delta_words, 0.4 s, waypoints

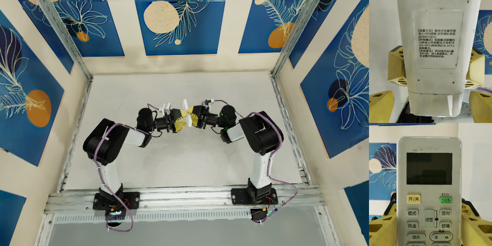R 14 803 527, -97 -2 23, -1 100 1, 54. L -6 805 502, 97 5 23, 4 -100 2, 69. Camera 956, -1 86 51, 100 1 0

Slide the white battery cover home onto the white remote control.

R right 56 down 64 near 9 tipnear 14 cw 4 tipright 23 close 40 L left 85 down 39 near 25 tipnear 14 ccw 6 tipleft 18 open 1
